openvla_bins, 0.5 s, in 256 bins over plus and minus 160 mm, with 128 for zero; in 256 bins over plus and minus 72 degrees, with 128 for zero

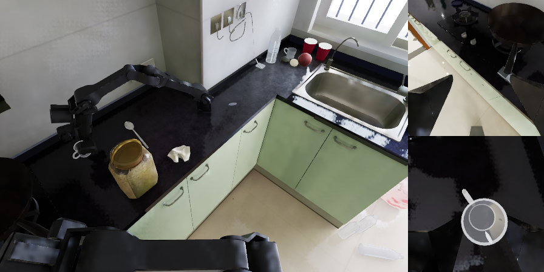R -500 51 936, -33 75 57, -52 -65 56, 48. L -320 278 439, -74 44 51, -1 -76 65, 86. Camera 792, -1 -65 -76

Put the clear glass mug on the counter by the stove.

128 137 138 129 128 129 128 128 128 128 128 128 128 255
